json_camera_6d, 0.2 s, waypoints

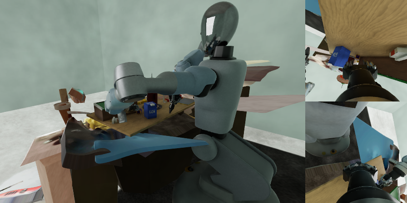R 109 67 1056, -30 95 -8, -76 -29 -58, 0. L -115 59 1142, 26 13 95, -95 20 24, 49. Camera 1052, -1 -96 -29
{"right": {"position": [0.109, 0.067, 1.056], "rotation": [0.571, 0.112, -0.813, -0.763, -0.294, -0.576], "gripper": 0.000}, "left": {"position": [-0.115, 0.059, 1.142], "rotation": [0.160, 0.970, -0.181, -0.951, 0.201, 0.236], "gripper": 0.049}}

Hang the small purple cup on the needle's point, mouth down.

{"right": {"position": [0.109, 0.067, 1.056], "rotation": [0.570, 0.112, -0.814, -0.763, -0.295, -0.575], "gripper": 0.000}, "left": {"position": [-0.116, 0.063, 1.142], "rotation": [0.166, 0.969, -0.185, -0.949, 0.208, 0.236], "gripper": 0.048}}
